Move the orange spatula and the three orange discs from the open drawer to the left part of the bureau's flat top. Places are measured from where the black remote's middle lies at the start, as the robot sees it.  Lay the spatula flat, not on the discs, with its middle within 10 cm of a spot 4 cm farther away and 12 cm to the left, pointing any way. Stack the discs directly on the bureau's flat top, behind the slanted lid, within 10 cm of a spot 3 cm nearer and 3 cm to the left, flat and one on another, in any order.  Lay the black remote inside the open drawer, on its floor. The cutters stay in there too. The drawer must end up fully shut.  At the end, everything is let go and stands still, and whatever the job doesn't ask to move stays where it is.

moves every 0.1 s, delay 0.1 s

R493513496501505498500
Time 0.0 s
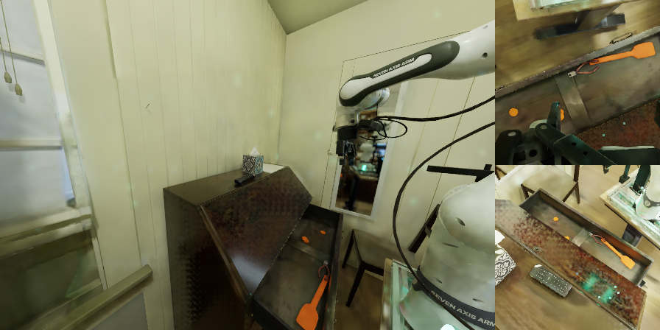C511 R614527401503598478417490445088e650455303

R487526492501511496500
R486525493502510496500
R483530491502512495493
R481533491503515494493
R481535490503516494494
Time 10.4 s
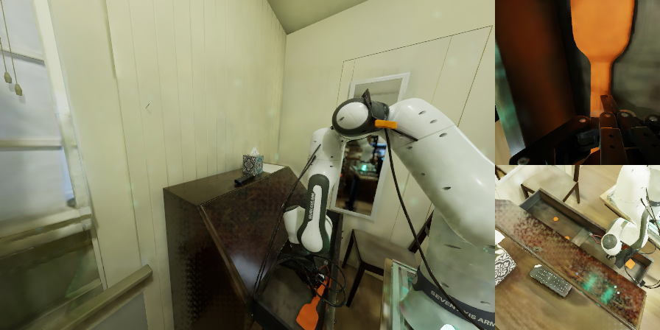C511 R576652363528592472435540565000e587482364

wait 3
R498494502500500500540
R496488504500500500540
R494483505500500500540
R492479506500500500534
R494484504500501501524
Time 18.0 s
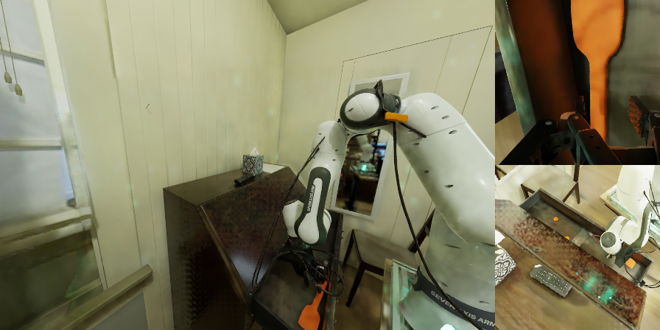C511 R575646363528591470436541565046e590478363

hold
R500504501500500499500
R500507501500499499500
R501509501
R501511501499498497500
R502514501499498497500
R501515502499498497500
R501516503500498497500
R501517503500498497500
R501516504501497497500
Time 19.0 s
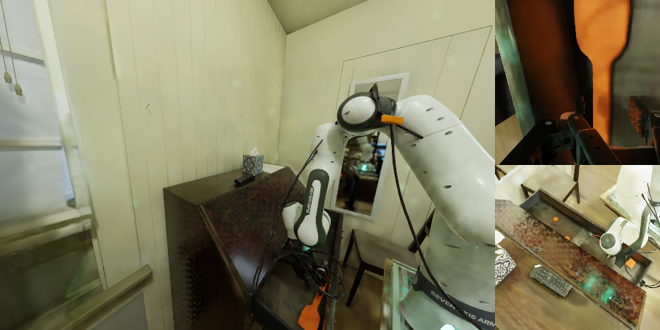C511 R576649362529590468436543564046e589479364

R502516504501497497500
R503517504501498498500
R503516505501498498500
R503517505502498498500
R503517505502498499500
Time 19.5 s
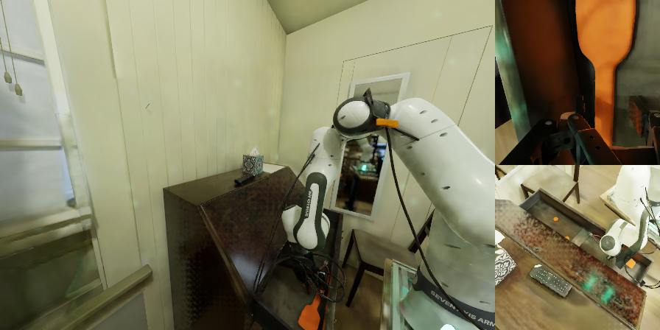C511 R577651361530589467437545563046e587482365

R502517505502498499500
R501516506503498499500
R501516506503498499500
R501515506503498500500
R500500500500500500500
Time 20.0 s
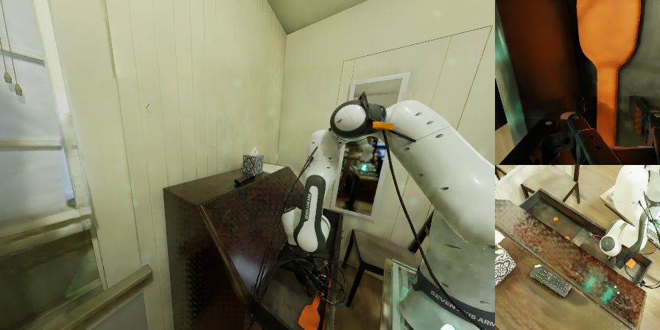C511 R577653360531589467437545563046e586483366

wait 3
R500499500
R499498501
R499498501500500500491
R499498501500500500491
R500498501500500500460
R500498501500500500463
R500498500500500500465
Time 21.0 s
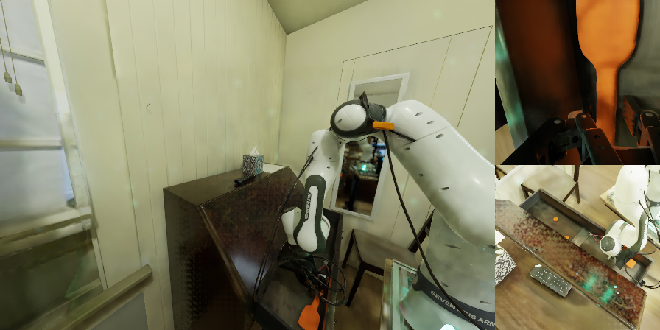C511 R577653360531589467437545563024e587483366

R500498500500500500476
R500499499500500500486
hold
hold
hold
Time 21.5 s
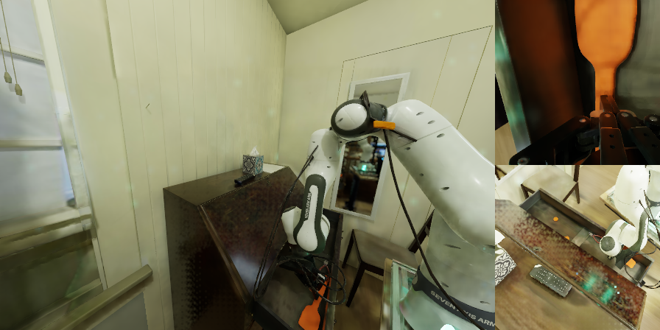C511 R577652360531589467437545563000e587483365

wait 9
R498495503500500500540
R496489505500500500540
R495484506500500500540
R494480507500500500534
R496485505500500500524
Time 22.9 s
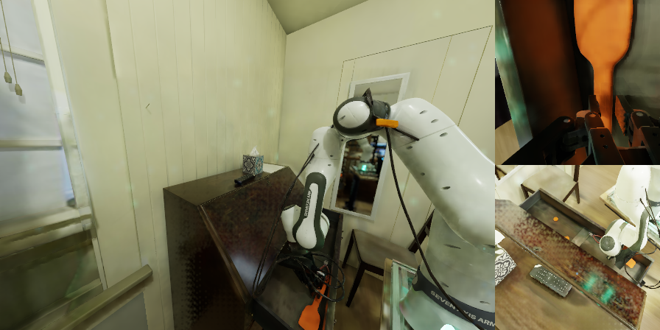C511 R576649361530589467437545563031e588481364

R498490503499500499515
R501495500499499499505
R502499499
hold
hold
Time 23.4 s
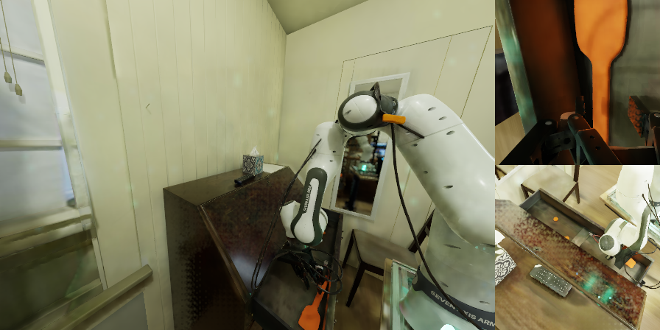C511 R575647362531589467437545563046e589479363

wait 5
R500504502
R500507503
R500508503501499499500
R501511504
R501514505
R501514505502498499500
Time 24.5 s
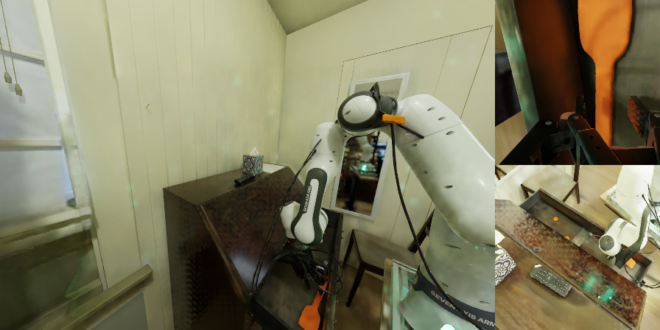C511 R576647362532589466437546562046e589479363

R501516506502498499500
R502517506502498499500
R501517506503497499500
R502517506503497500500
R502518505503497500500
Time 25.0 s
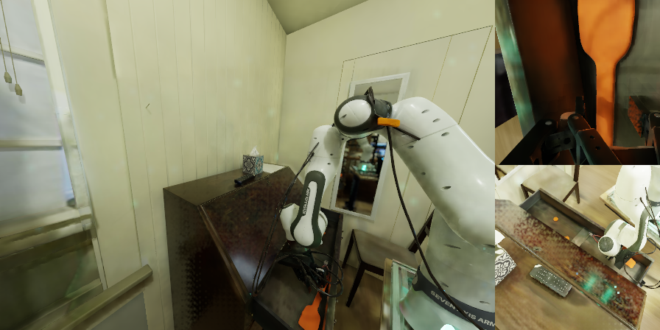C511 R577650361532588466437547562046e588481364

R502517505503498500500
R502517505503498500500
R502516505503498500500
R501515505503497500500
R501514506503497500500
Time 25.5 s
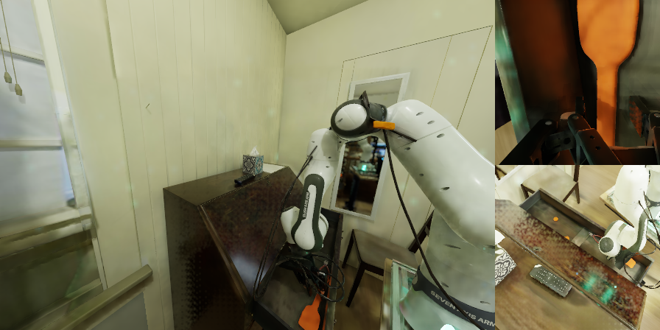C511 R578652360533588465438547562046e586483365

R501514506503497500500
R501514506503498500500
R500500500500500500500
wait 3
R500499500
R499498501
R499498501500500500491
R499498501500500500491
R499498501500500500460
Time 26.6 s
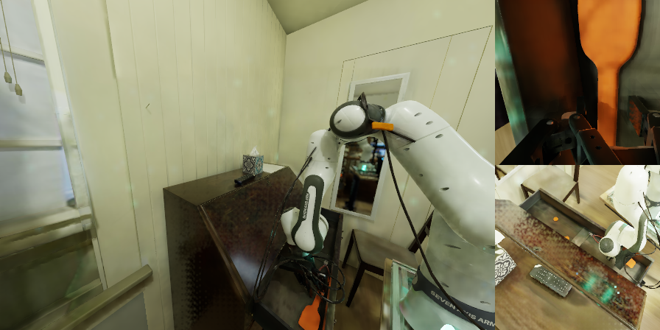C511 R578653360533588465437548562037e586484366

R499498501500500500463
R499498501500500500465
R499498501500500500476
R500499501500500500486
hold
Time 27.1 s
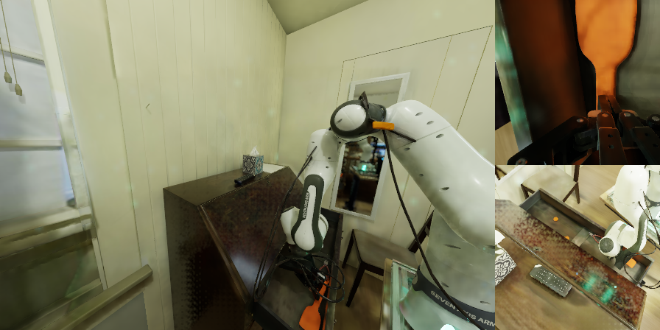C511 R577652360533588465437548562000e586483366

hold
hold
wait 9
R498495502500500500540
R496490504500500500540
R494485506500500500540
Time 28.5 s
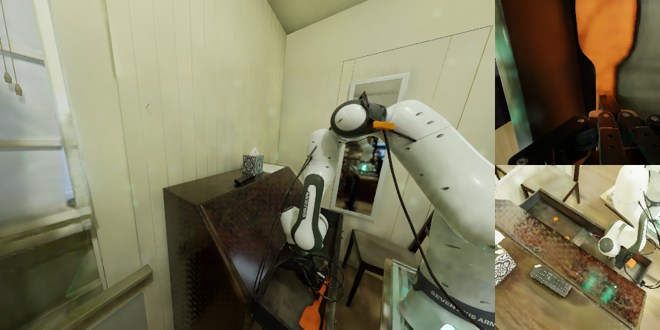C511 R577652360533588465438548562012e587483365

R492481507500500500534
R493485506500500500525
R495489503500500501515
R497495501500500501505
R499498499
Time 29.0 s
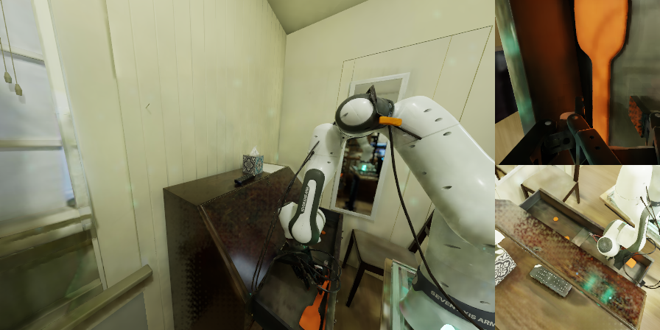C511 R575647363533588466437548561047e588480364

R500499498
R500499498
R500499498
R500499498
R500499498
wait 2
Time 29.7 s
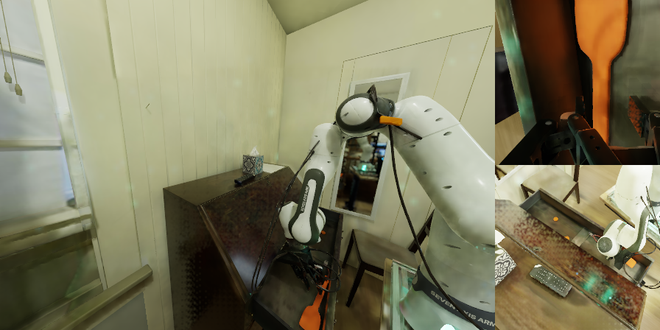C511 R575647362533588465437548561046e589480364

hold
hold
hold
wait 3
R501502496500499499487
R501504491500498498487
